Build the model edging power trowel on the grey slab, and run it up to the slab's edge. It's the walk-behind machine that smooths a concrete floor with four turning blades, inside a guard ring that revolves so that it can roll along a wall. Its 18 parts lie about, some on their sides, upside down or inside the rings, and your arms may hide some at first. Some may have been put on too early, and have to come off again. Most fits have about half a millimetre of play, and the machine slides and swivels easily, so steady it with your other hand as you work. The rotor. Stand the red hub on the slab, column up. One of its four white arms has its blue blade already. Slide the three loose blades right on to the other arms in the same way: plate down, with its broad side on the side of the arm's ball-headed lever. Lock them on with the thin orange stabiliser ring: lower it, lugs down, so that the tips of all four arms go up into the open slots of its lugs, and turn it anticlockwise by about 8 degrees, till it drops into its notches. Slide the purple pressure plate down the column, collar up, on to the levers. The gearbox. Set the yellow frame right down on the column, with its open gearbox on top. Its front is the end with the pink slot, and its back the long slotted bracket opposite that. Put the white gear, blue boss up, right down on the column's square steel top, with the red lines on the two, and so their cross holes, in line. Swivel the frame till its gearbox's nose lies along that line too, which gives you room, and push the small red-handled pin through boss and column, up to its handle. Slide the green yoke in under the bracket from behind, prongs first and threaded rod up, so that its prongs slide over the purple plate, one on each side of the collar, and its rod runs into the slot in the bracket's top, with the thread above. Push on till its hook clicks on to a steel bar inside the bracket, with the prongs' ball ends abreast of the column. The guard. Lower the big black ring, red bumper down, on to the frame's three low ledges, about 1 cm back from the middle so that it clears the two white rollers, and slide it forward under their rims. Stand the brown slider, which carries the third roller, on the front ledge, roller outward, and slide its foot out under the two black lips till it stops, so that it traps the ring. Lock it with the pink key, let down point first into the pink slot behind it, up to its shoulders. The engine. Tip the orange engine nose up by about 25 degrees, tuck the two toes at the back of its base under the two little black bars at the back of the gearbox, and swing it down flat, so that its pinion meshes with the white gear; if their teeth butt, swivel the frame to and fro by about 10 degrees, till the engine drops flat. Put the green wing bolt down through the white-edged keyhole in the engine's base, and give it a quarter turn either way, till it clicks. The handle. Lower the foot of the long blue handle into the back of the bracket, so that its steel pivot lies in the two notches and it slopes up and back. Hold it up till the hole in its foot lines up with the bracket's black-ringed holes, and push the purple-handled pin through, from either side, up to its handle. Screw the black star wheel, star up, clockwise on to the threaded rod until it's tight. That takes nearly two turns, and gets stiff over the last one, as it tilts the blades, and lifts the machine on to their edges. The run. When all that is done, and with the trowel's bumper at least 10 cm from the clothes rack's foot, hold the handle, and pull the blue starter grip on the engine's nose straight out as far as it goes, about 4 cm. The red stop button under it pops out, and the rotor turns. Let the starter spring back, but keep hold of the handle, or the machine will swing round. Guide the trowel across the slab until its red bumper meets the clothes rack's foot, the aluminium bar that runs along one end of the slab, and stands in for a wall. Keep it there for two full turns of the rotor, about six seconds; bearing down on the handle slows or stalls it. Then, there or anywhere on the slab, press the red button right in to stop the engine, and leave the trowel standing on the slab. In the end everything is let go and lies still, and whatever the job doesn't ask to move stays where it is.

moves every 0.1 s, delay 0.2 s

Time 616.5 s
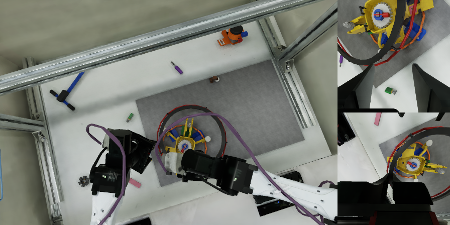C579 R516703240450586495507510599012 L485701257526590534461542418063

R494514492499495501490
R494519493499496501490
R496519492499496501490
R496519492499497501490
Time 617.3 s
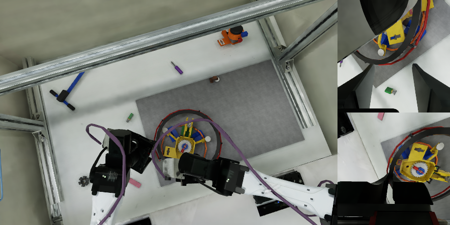C579 R516710238451586492500510600012 L485701257526590534461542418063

R496511493499497501490
R496512493499497501490
R496513493499497501490
R496511493498497500490
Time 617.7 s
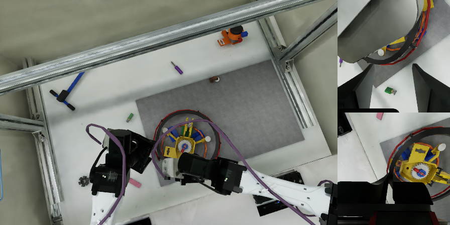C579 R515712238450586492500510600012 L485701257526590534461542418063

R497509493498497500490
R497506492499497500490
R497505493499497501490
R497504493
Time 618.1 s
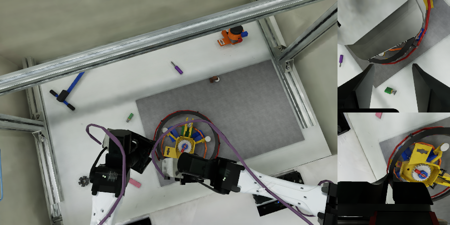C579 R515714238450586491500510600012 L485701257526590534461542418063

R498504493
R499504493
R499503495
R499502498
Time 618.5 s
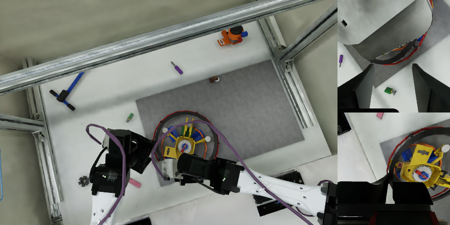C579 R515715237450586491499510599012 L485701257526591534461542418063

hold
hold
hold
hold
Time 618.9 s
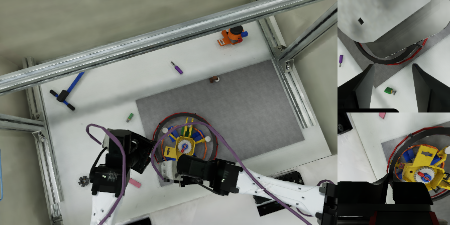C579 R514716236450586489497511599012 L485701257526591534461542418063

hold
R500502501
R500504501
R500507502
R501510503
R501509503500501500490
R500509502
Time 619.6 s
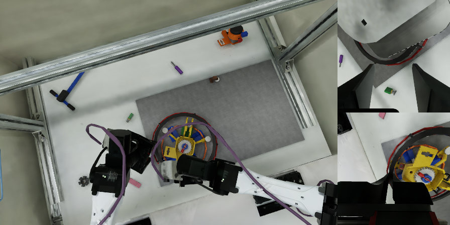C579 R514717236450586489497511599012 L485701257526591534461542418063

R499507503
R499505503
R500503502
R500502502
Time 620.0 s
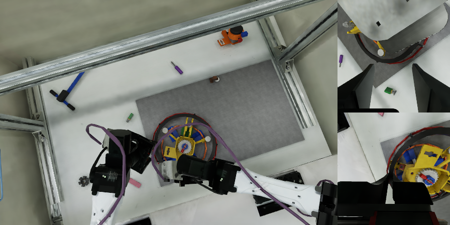C579 R514719236450586489497511599012 L485701257526591534461542418063

R500501502
R501501502
R501501502
R501501502
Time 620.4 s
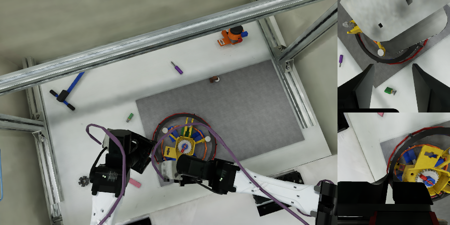C579 R514719236449586489497511599012 L485701257526591534461542418063

R501501502
R501501502
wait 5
R500501500
R500502500
R501504500499500499490
R501505500
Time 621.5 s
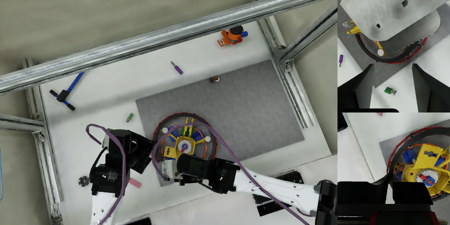C579 R514720237449586489497511599012 L485701257526591534461542418063

R501505500
R501505500500500498490
R501503499
R500501500
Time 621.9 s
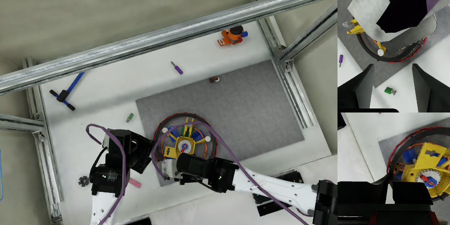C579 R515721237450586489498511599012 L485701257526591534461542418063

hold
hold
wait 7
R499498500
R499498500
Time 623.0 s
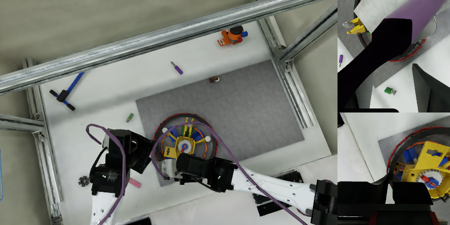C579 R515722237451587489498512599012 L485701257526591534461542418063

R498498500
hold
hold
hold
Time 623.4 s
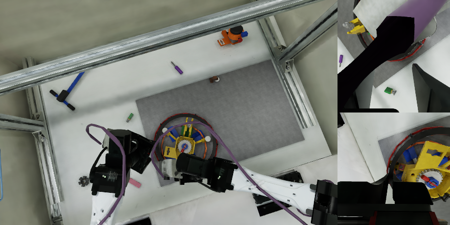C579 R515722237451587489498512599012 L485701257526591534461542418063

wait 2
R499500498
R499500496
R499501494501500502490
R498501491
R498503490
R498505491
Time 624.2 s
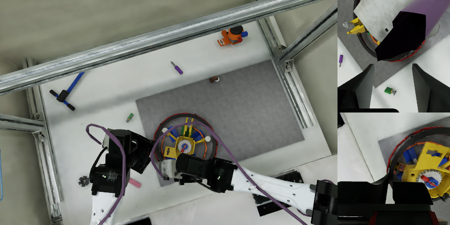C579 R515722236451587489497511599012 L485701257526591534461542418063

R500507493500501502490
R500508493501501502490
R500510493502501501490
R499510492504501501490
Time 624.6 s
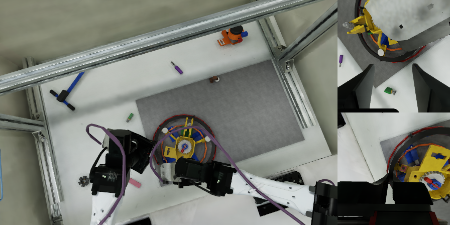C579 R514722235451587490497510599012 L485701257526591534461542418063

R499511494505501501490
R498513495506501501490
R498511497505501502490
R498511497504501502490
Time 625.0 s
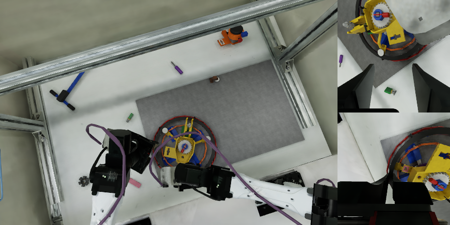C579 R515724233453588494497505600012 L485701257526591534461542418063

R498510497504501502490
R498508496
R498507496
R498505496
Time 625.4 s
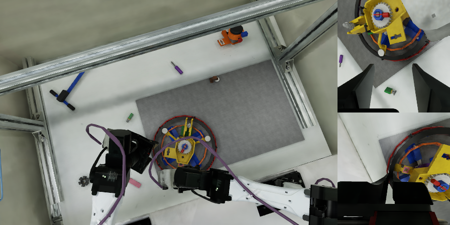C579 R514726233453588498497501600012 L485701257526591534461542418063

R498505496
R498505496
R498505496
R499504497
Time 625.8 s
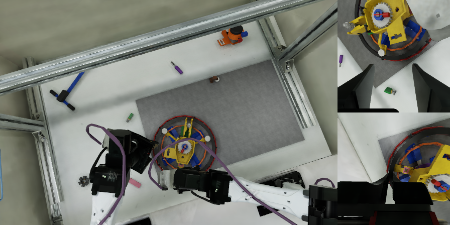C579 R514727233453588499497500600012 L485701257526591534461542418063

R499502497
R500501497
R501501497
R503501498
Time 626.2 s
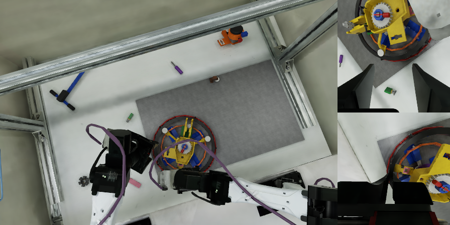C579 R514728233451587501498498600012 L485701257526591534461542418063

R504501499
R503501499
R503501499
R503501499
